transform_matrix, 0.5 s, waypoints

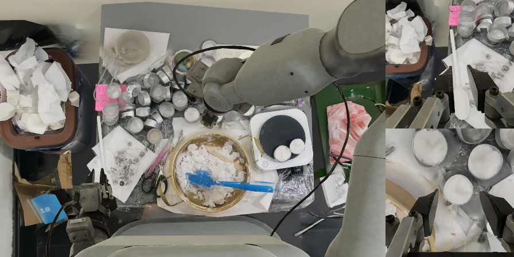R 353 -59 34, 0 -1 -100, 82 -58 0, 50. L 207 214 100, 71 8 -70, 12 -99 0, 16. Camera 137 -1 1196, 15 0 -99, -1 -100 0
right matrix: 0.576 0.817 -0.005 0.353 0.817 -0.576 -0.006 -0.059 -0.008 0.000 -1.000 0.034; gripper: 0.050
left matrix: 0.693 0.115 0.711 0.207 0.078 -0.993 0.084 0.214 0.716 -0.003 -0.698 0.100; gripper: 0.016

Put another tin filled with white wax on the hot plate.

right matrix: 0.579 0.816 -0.003 0.353 0.816 -0.579 -0.002 -0.057 -0.003 -0.002 -1.000 0.015
left matrix: 0.694 0.114 0.711 0.207 0.078 -0.993 0.084 0.214 0.716 -0.003 -0.698 0.100
